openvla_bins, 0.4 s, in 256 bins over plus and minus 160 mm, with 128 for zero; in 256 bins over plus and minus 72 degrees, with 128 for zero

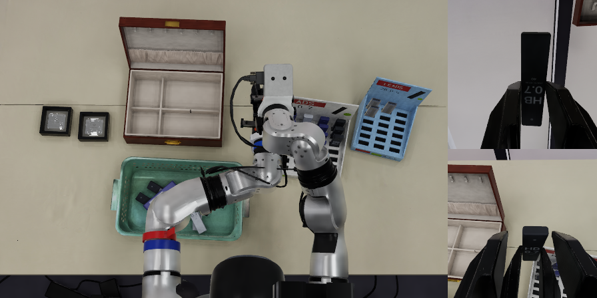R 84 -124 1156, -7 -62 78, 100 -3 7, 38. L 85 -107 1191, 4 -93 37, -100 -5 -3, 19. Camera 1367, 0 -28 -96

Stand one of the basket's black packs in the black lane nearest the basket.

129 128 129 128 128 128 22 128 128 128 128 128 128 22
